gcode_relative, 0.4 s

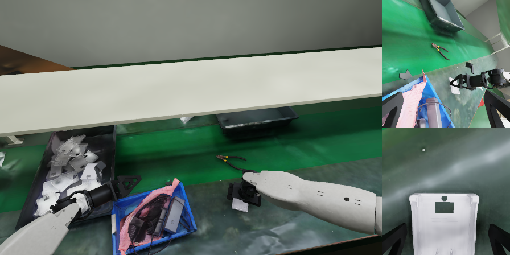R 535 -165 19, 17 -5 -98, -28 -96 0, 89. L 509 266 225, 62 -74 -26, -33 -54 77, 89. Base. Camera 156 60 836, 71 0 -70, -1 -100 0

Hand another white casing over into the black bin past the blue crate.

T1 G91 G1 X1.0 Y1.8 Z-0.4 A0.5 B-0.2 C0.0 S89.6
T2 G91 G1 X0.0 Y0.0 Z0.0 A0.0 B0.0 C0.0 S90.0
